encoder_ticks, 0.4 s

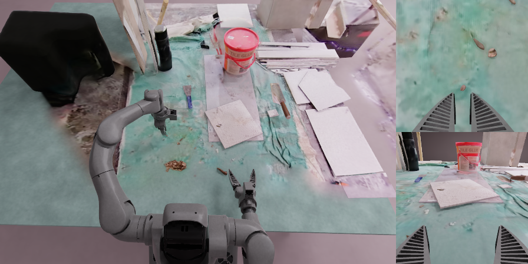R joints -127 3 9 -163 4 -17 7, 342 -259 68, 93 1 -36, 2 -100 3, 119. L joints -61 27 127 -74 -43 38 -65, 592 192 48, 1 0 -100, -100 -8 -1, 27. Camera -88 -44 1187, 52 2 -86, 3 -100 -1
602,2085,2151,198,2096,1857,2125,119,1352,2350,3498,1205,1558,2476,1313,27

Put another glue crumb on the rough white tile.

602,2085,2151,198,2096,1857,2125,118,1351,2347,3507,1210,1567,2439,1302,24
